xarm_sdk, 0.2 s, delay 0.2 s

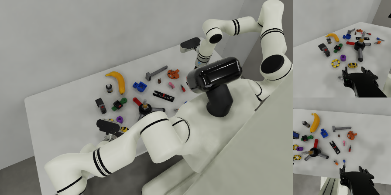R 286 -192 187, 5 0 -100, 1 -100 0, 61. L 268 242 63, 47 -47 -75, -71 -71 0, 61. Camera -176 348 1035, 48 -27 -83, -49 -87 0
right.set_servo_cartesian([286.3, -192.0, 187.0, 180.0, -3.2, 0.5])
right.set_gripper_position(850)
left.set_servo_cartesian([267.5, 241.5, 62.7, 179.8, -41.7, -44.7])
left.set_gripper_position(850)

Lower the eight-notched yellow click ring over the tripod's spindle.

left.set_servo_cartesian([269.3, 238.7, 54.7, 179.8, -41.9, -45.0])
